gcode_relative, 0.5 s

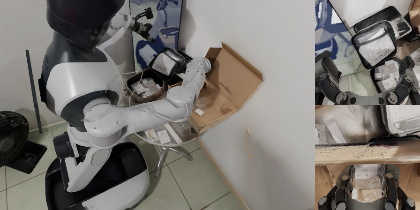R 522 11 124, 1 27 -96, 100 0 1, 52. L 456 348 320, 79 -21 -58, -26 -97 1, 120. Camera 13 -621 1032, 26 54 -80, 90 -44 0

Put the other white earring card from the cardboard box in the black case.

T1 G91 G1 X0.0 Y-0.2 Z8.6 A7.5 B0.1 C0.2 S40.0
